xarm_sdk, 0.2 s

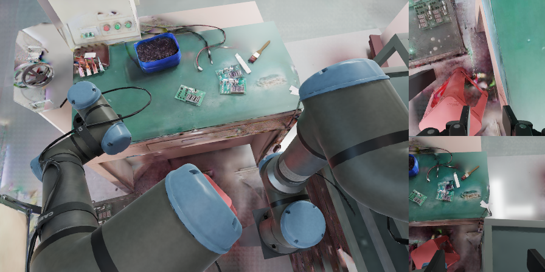R 258 -443 1181, 47 1 -88, 0 -100 -1, 87. L 387 283 561, 3 1 -100, 98 -19 3, 39. Camera -11 48 1373, 41 -7 -91, -17 -98 0
right.set_servo_cartesian([258.4, -443.3, 1180.8, -179.2, -27.8, -0.4])
right.set_gripper_position(844)
left.set_servo_cartesian([387.3, 282.7, 560.8, 178.4, -1.1, 79.1])
left.set_gripper_position(374)

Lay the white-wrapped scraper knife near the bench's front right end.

left.set_servo_cartesian([429.4, 214.1, 558.8, 177.9, -1.7, 71.6])
left.set_gripper_position(370)
